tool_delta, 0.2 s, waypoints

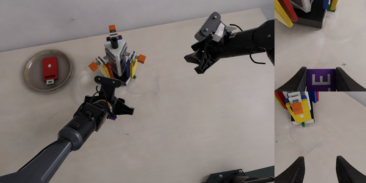R 166 516 339, -54 77 33, 55 3 83, 40. L -82 674 242, 16 85 50, 96 -1 -29, 37. Camera 764, 0 92 38, 100 0 0

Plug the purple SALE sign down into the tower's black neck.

R475510468492506509501 L514497481500509515463
